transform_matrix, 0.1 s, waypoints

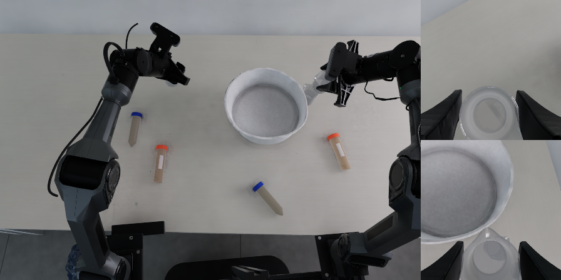R 426 -279 233, 36 44 -82, 92 -33 22, 51. L 515 117 202, 46 -33 -82, -63 -78 -4, 52. Camera 4 37 959, 35 -1 -94, -7 -100 -2
right matrix: 0.173 0.918 0.358 0.426 0.836 -0.329 0.440 -0.279 0.521 0.223 -0.824 0.233; gripper: 0.051
left matrix: 0.626 -0.627 0.464 0.515 -0.536 -0.778 -0.327 0.117 0.566 -0.044 -0.823 0.202; gripper: 0.052

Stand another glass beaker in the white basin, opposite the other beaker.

right matrix: 0.104 0.934 0.343 0.423 0.856 -0.259 0.447 -0.260 0.506 0.247 -0.826 0.238; gripper: 0.041
left matrix: 0.494 -0.770 0.404 0.494 -0.650 -0.635 -0.417 0.074 0.577 -0.057 -0.814 0.229; gripper: 0.042
